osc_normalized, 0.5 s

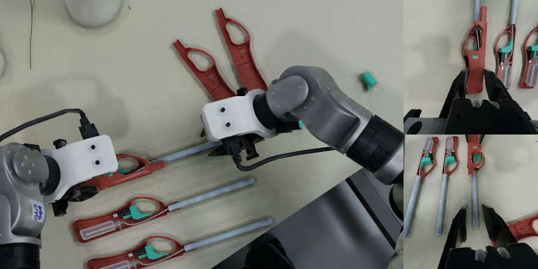R 293 -115 28, 17 69 -70, 97 -24 0, 24. L 339 53 30, -10 -36 -93, -97 25 1, 29. Camera 157 -11 827, 19 -12 -97, -54 -84 0

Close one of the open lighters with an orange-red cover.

[0.003, 0.001, -0.001, 0.000, 0.000, 0.000, 0.42, 0.002, -0.002, 0.001, 0.000, 0.000, 0.000, 0.59]
